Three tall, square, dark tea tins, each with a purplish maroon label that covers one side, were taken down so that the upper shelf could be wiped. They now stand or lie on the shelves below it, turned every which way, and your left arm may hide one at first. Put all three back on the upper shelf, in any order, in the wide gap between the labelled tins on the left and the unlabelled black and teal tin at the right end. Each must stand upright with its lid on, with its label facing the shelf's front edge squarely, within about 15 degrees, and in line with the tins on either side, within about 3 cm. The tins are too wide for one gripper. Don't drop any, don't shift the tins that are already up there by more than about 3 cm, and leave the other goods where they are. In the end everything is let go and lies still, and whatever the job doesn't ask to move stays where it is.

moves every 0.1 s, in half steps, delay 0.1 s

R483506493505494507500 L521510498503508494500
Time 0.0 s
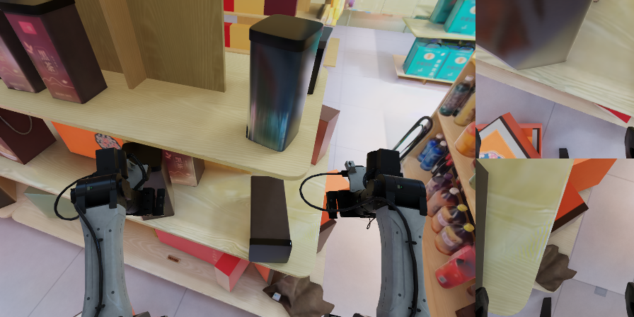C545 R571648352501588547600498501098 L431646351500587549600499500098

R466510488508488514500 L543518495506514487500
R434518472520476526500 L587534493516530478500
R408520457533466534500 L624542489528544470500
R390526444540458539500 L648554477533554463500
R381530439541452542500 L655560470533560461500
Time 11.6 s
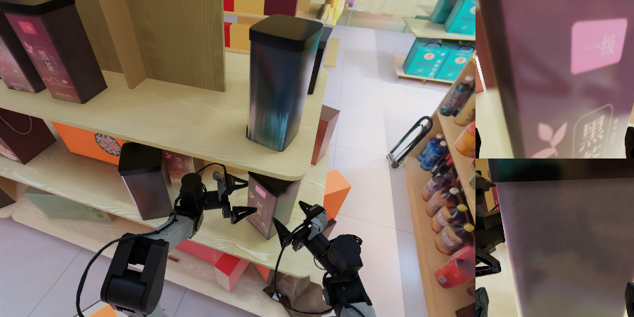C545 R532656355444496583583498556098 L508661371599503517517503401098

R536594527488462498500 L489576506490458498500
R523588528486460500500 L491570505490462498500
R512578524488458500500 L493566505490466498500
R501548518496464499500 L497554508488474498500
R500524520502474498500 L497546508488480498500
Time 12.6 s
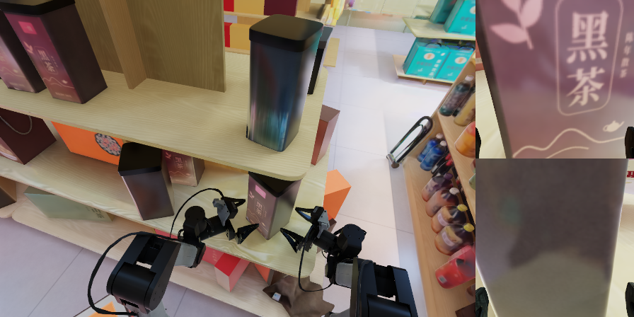C545 R537678362421501561561503579098 L507677367592502539539503408098

R515488519504504499500 L496510510492494499500
R512490514504504499500 L499510506492496499500
R508494510 L499506504494496499500
R503498505 L500504502
R504498503
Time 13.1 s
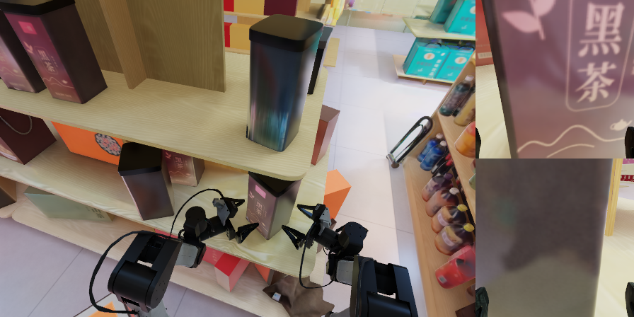C545 R538677364421500562562502579098 L507678368591502542542500409098

hold
hold
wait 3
R483500503 L511500496
R466500506500496500500 L523500494500496500500
R462500506 L527500495
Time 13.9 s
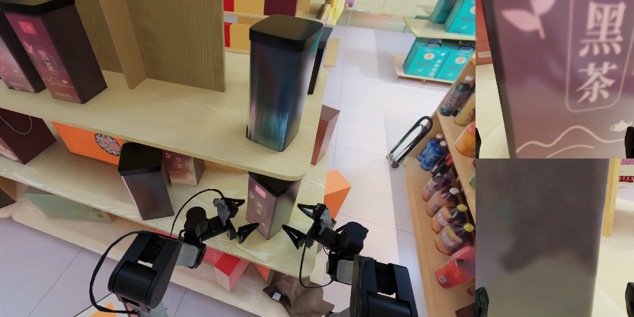C545 R538676364421500562562501579098 L508678368591503542542499409098

R466502506 L522500500
R479502506 L513498506
R485502505 L509498508
R480502497500496500500 L517496497502504500500
R470502487498490500500 L525494484502512500500
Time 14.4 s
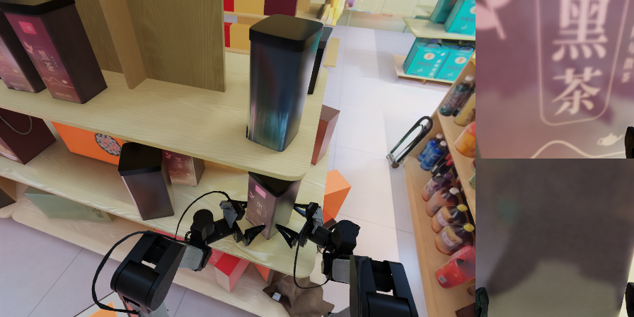C545 R533676365420500560560501580098 L512679367590503543543499410098

R458502472498478500500 L539492464504522501500
R448502460498470500500 L554490445504534499500
R446496460502470498500 L555482443507536497500
R444492460504468499500 L557474441511538498500
R446466462511468498500 L559444443515538497500
R445440464517468497500 L558414445521538494500
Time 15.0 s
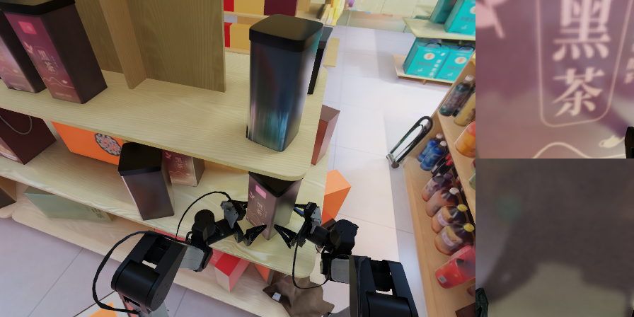C545 R532676365419500559559501581098 L512679367590504544544499410099

R446430462515468497500 L558404445521538494500
R446422460517468497500 L557396443521538494500
R446430460519468497500 L557406441524538492500
R444444460521468498500 L557418441526538492500
R444458460517468497500 L557432441523538494500
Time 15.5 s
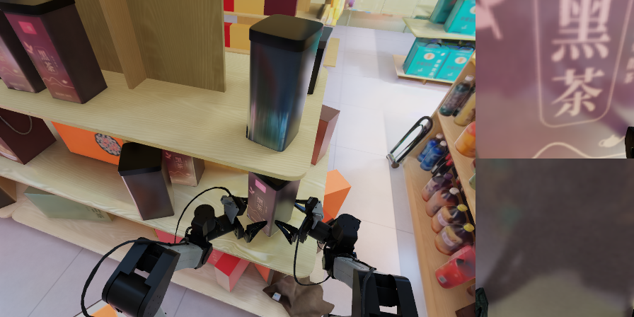C545 R532671366420501559559502580098 L513674367590505544544497410099

R444464458515468497500 L555436441523536494500
R444462458515468497500 L557434441523538494500
R444462458516468499500 L557434441523538494500
R444462460516468499500 L557434441523536494500
R444464460514468498500 L555434441523536494500
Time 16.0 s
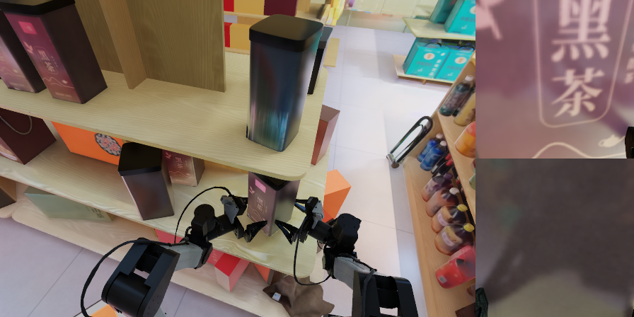C545 R532670366420500559559499580098 L513674367590504544544497410099

R444468460511468498500 L555438441523536494500
R444468460513468498500 L555438441523536494500
R444468458513468498500 L555438441523538494500
R444468458513468498500 L555438441523538494500
R444468458513468498500 L557438441523538494500
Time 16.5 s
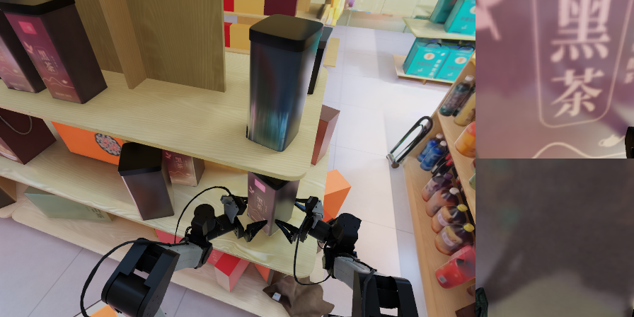C545 R532670366420501559559500580098 L513674367590504544544497410099

R440476461510478500500 L539442438521536496500
R436484462508488501500 L522444435521536498500
R416476445508494501500 L495442410521538498500
R407474427508498501500 L475442386521540498500
R398468407510500502500 L457442363521540498500
R400466399511502504500 L449444351521538498500
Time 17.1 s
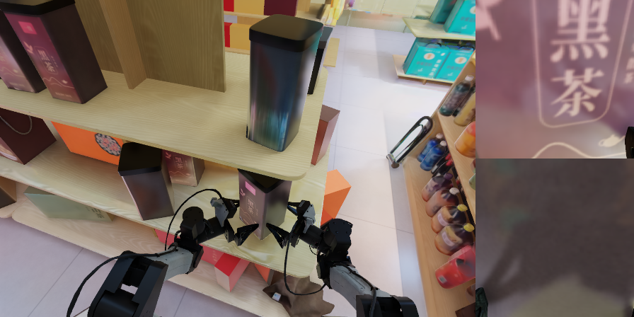C545 R523668360421500561561501579098 L504672362590505543543496410099

R409474393511502504500 L450452345519536495500
R421480393511504504500 L456460346519536495500
R437482398509504506500 L469468352515534495500
R450482404507504505500 L478474358513532494500
R463474410507502505500 L491472368511530494500
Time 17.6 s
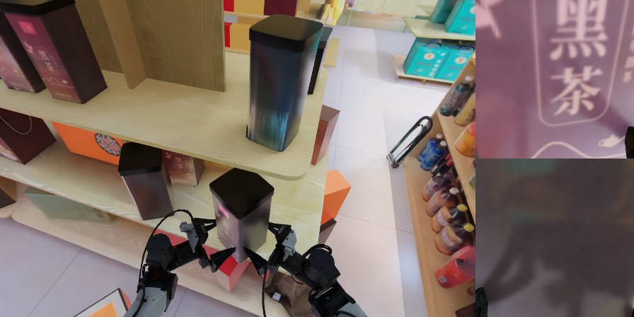C545 R506664339422497562562499578098 L487668341590500543543499410099

R470464414507500505500 L495476377509528495500
R479464425503498505500 L503458391513528496500
R483460434 L507440402521526498500
R483452446502494500500 L513418413523524498500
R480458452499494494500 L514412419521522498500
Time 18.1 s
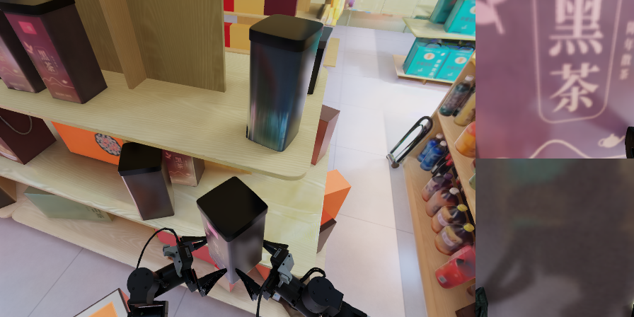C545 R502659324423495563563499577098 L482662326590492543543499410099

R479436460499492494500 L514386431519522497500
R476414465501492496500 L515356440521522498500
R468394474501488496500 L512328445525518498500
R459394479501486492500 L509320449524516500500
R448396483500480490500 L505318448526514503500
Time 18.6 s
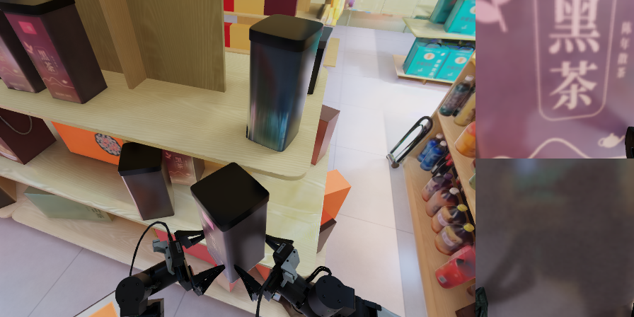C545 R502640320425495566566499575098 L482644322590484540540496409099

R440400483500478488500 L503318446526512503500
R429408486500472488500 L502322441524510504500
R423414489498470486500 L502326440521506506500
R413420489498464486500 L503328438523504506500
R406422492497462485500 L506328432525502508500
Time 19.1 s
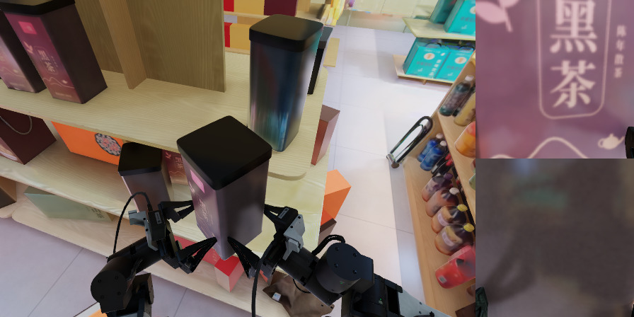C545 R498606322423493564564499577098 L478610324588476542543499410099

R401432495497460485500 L506336430527498509500
R397440496495458485500 L508346430525496510500
R396462500493458484500 L512368429526496513500
R398480504493460484500 L516386432528496515500
R395502518491462482500 L515408448528500515500
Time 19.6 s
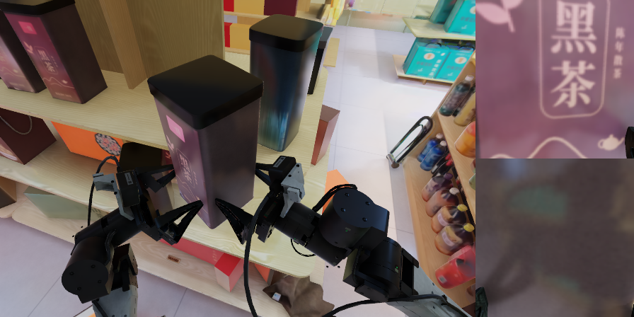C545 R492582326419491558558498581098 L472585326584474548549501413099

R393514530489462482500 L515420460527502517500
R385524555489464484500 L508432489527504517500
R380528570487464483500 L503436509531504520500
R375540586486464485500 L501448527533506520500
R376548592488464486500 L502456537535506520500
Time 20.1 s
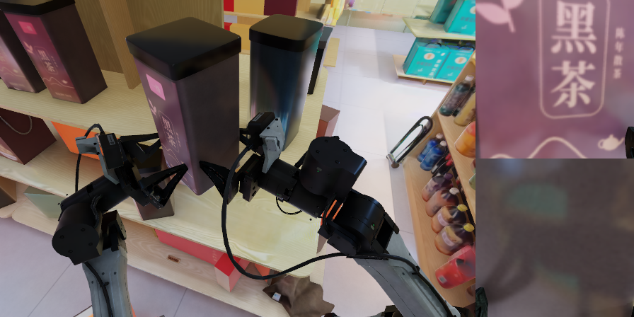C545 R485575340417494556556497583098 L465578340583472549551501414099

R380556585488464488500 L508464534535506520500
R388554574490464490500 L516464527539508523500
R398552549491466492500 L530462505541508523500
R403556534491466492500 L541458487541510523500
R413554507489466492500 L551456462539510523500
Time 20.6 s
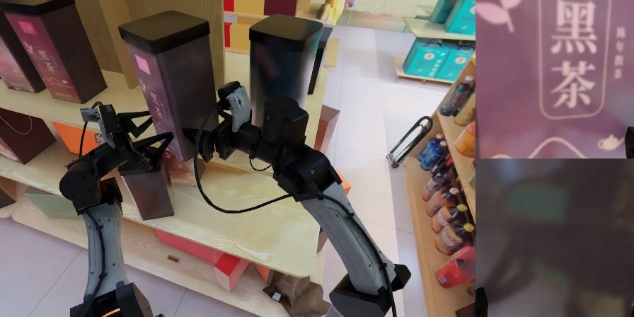C545 R474580365417500555555498583098 L454583364582473551552496415099

R421554490489468492500 L555456453537512521500
R428556473491468494500 L562460434537512521500
R434556462493470495500 L566464424537512521500
R437566463491470494500 L563476428531512522500
R438578469487472492500 L560492437525514521500
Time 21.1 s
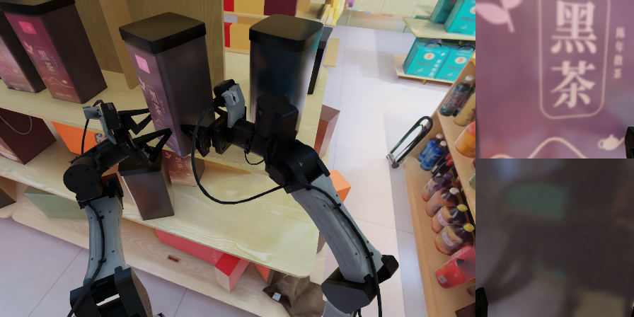C545 R472583370416500555555497584098 L453586369581472551553497415099

R445568476487474492500 L549494450517512517500
R456556482487478494500 L539496462512510512500
R470536487490482496500 L525494474505506507500
R486518489494486497500 L515494484502504502500
R498510489498488498500 L502494486500502500500
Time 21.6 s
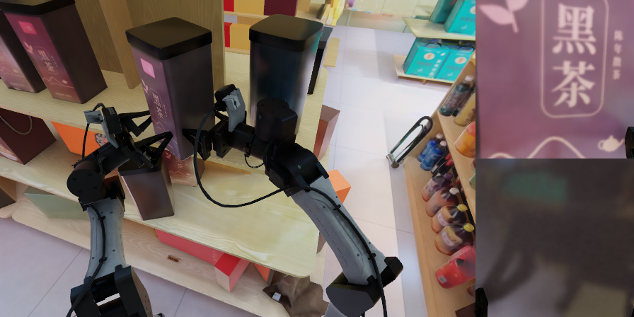C545 R472585370416500553553499584098 L452587369581470551553499415099

R510504490498490500500 L492494488
R526506476498494500500 L476494484500494500500
R547508464496498499500 L463492479500486500500
R568504437 L450490471502478500500
R582492415 L450488461504478503500
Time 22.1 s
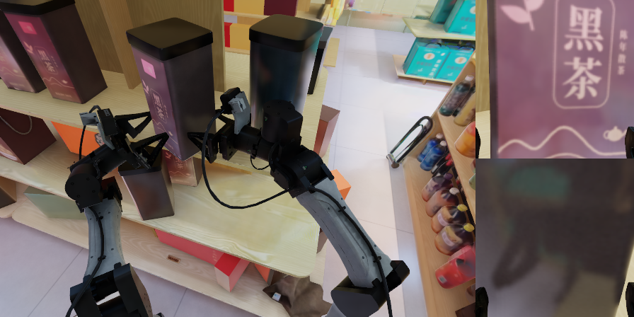C545 R477587368415502553553500585098 L448588369578470555557497418099

R559490427 L470484462506484503500
R528496454 L487486471504492503500
R503516484494496497500 L497490481
R492534501491496494500 L497490483
R491532503493496495500 L497490483504496503500
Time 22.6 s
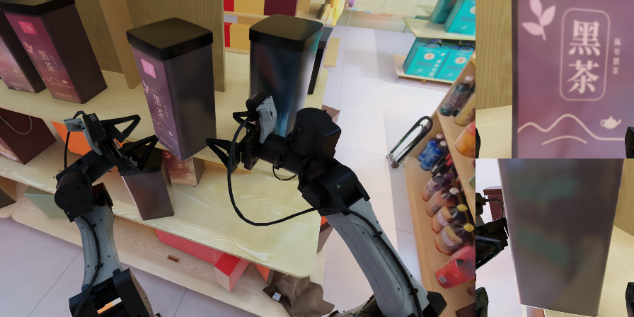C545 R486581358415498552552498585098 L444588366576470559561497420099

R491530503492496497500 L497490485504496503500
R496518499494498497500 L500490486504496503500
R498508498 L502492488
R501500496 L501496494
R501498496
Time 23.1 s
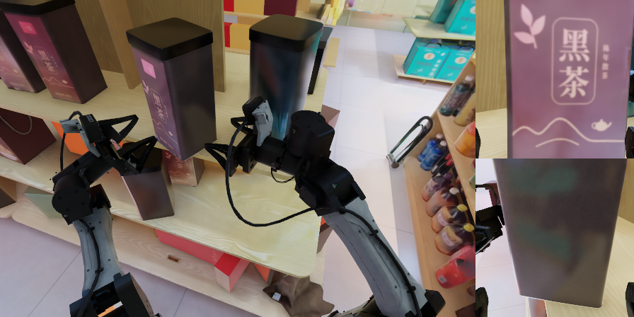C545 R485586359414501551551500586098 L444586363575470559562500421099

R501498496 L497502506
L497502504
L497502504
L497502504
L497502504
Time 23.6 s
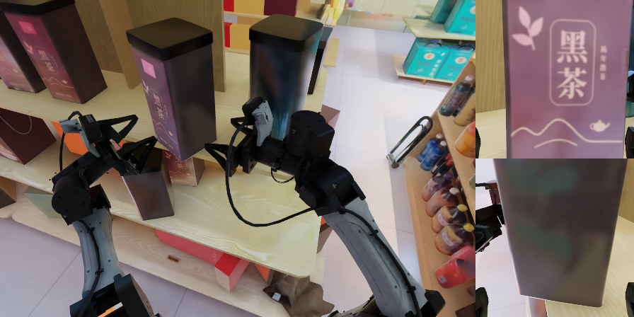C545 R485586359414502551551500586098 L444586363575470559562500422099

hold
R502498498
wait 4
R518500479 L503490492509492495500
R533502461 L509478483519482493500
R570504445500506500500 L527462464525468486500
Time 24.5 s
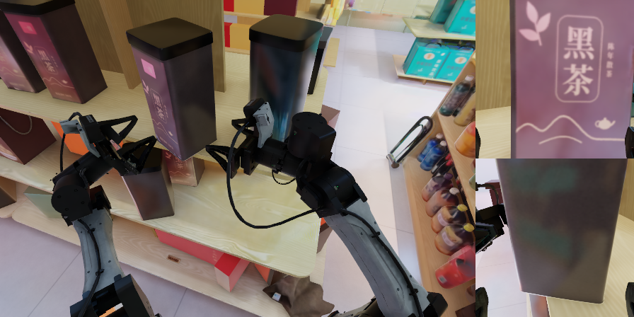C545 R487587356414502551551501586098 L442588365572470563565495424099

R603506443502512500500 L545442441531458483500
R630514444502522500500 L554440436533450487500
R638522445502528500500 L542444448530442491500
R622528452500530500500 L522466479515432495500
R602530461500528500500 L505486505499424496500
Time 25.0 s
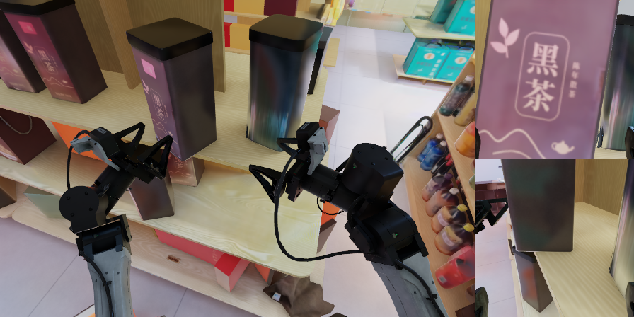C545 R515589343425500566566500575098 L454584356549462578579483442099

R567528479498522500500 L498490514489420504500
R544524491498516500500 L491476507485420514500
R520516503496508499500 L483464495484422522500
R508516514494504499500 L477466494481422525500
R502510513 L478474498478424531500
